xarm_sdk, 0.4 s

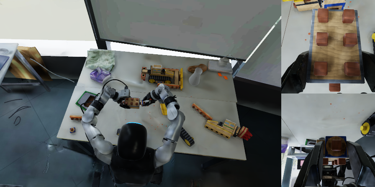R 347 -30 145, -10 59 -80, -99 -14 2, 30. L 345 64 138, -1 -71 -70, -100 -1 2, 64. Camera -153 -39 1107, 51 3 -86, 7 -100 0
right.set_servo_cartesian([346.6, -30.0, 145.2, 178.4, 36.6, -83.1])
right.set_gripper_position(314)
left.set_servo_cartesian([344.5, 63.7, 138.1, 178.6, -45.3, -88.6])
left.set_gripper_position(659)

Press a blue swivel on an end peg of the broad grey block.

right.set_servo_cartesian([352.0, -26.5, 155.1, 181.3, 35.1, -81.6])
right.set_gripper_position(0)
left.set_servo_cartesian([343.4, 62.3, 139.0, 178.5, -45.3, -88.3])
left.set_gripper_position(235)
